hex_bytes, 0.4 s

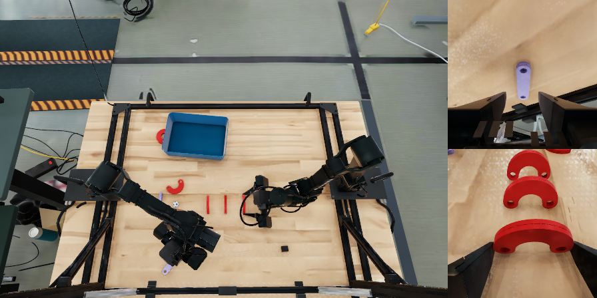R 91 1014 217, -82 57 -1, -1 -1 100, 71. L -156 990 41, -30 87 -40, 80 0 -60, 41. Camera 1036, 1 92 40, 100 -1 0

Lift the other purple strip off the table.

7BC7FB82E8008008009E48248058478008008007B9
